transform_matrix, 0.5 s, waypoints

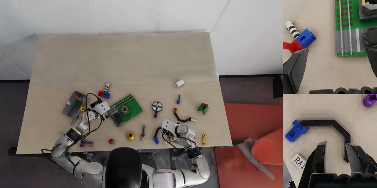R 248 -178 42, 17 46 -87, 94 -34 0, 26. L 352 163 76, 57 -37 -73, -77 -56 -32, 78. Camera 26 -43 1092, 38 1 -92, 4 -100 1
right matrix: 0.292 0.941 0.171 0.248 0.819 -0.338 0.463 -0.178 0.493 0.005 -0.870 0.042; gripper: 0.026
left matrix: 0.289 -0.768 0.571 0.352 -0.744 -0.556 -0.371 0.163 0.602 -0.318 -0.732 0.076; gripper: 0.078

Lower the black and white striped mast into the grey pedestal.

right matrix: 0.292 0.941 0.170 0.248 0.819 -0.338 0.464 -0.178 0.494 0.004 -0.869 0.042
left matrix: 0.521 -0.304 0.798 0.416 -0.269 -0.945 -0.185 0.197 0.810 -0.118 -0.574 0.040; gripper: 0.079
